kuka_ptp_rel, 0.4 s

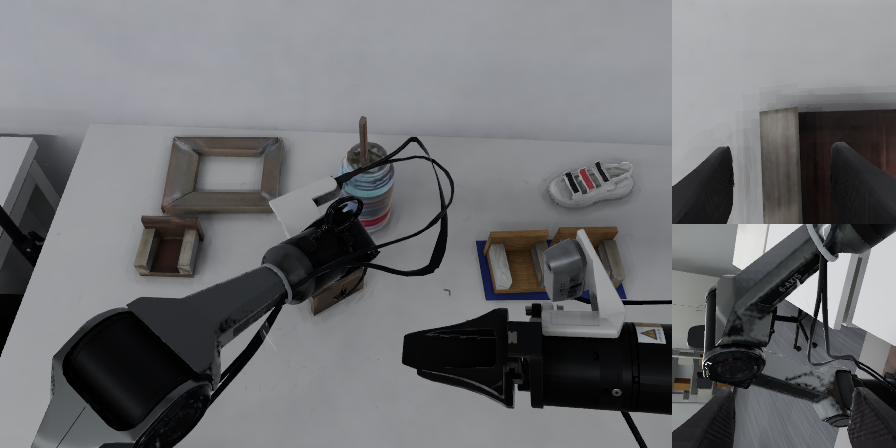R joints 25 62 -57 73 60 -4, 160 -21 349, 11 95 -28, 18 -29 -94, 47. L joints -38 119 -87 27 57 -87, 395 102 45, 33 24 -91, 57 -82 -1, 40. Camera -5 38 762, 56 3 -83, 6 -100 0

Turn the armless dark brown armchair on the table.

R: GRIP(45.6)
L: PTP_REL {A1 0.42, A2 0.55, A3 0.57, A4 0.22, A5 -1.35, A6 -0.38}
L: GRIP(35.1)
